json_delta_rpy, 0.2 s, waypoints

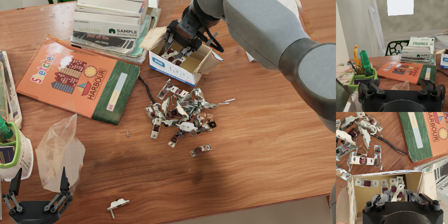R 713 -104 45, 16 27 -95, 66 69 31, 31. L 416 226 146, 95 -12 -27, -14 -99 -4, 89. Camera 117 11 1006, 41 -7 -91, -17 -98 0

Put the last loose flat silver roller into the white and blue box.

{"right": {"position": {"x": -0.2, "y": -0.1, "z": 19.4}, "rotation": {"roll": 0.3, "pitch": -0.2, "yaw": 0.5}, "grip": 0.34}}
